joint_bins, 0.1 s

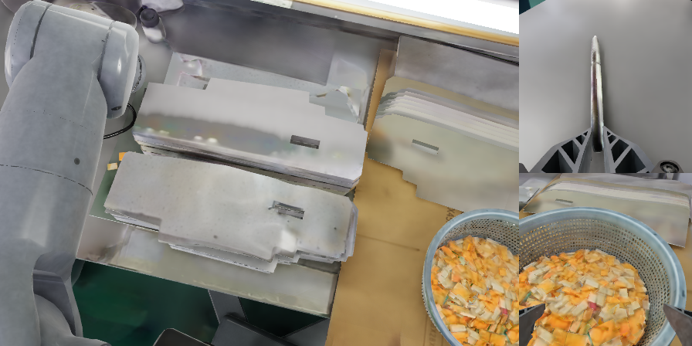R joints 5 49 -33 -119 51 6 34, 251 -401 155, 75 31 -58, 37 -93 -1, 82. L joints 0 -73 108 -63 86 -39 44, 264 536 15, -55 50 -67, 67 74 0, 7. Camera 101 7 824, 32 14 -94, 40 -92 0

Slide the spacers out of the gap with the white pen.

128 128 128 128 128 128 128 253 130 128 128 129 128 128 128 0
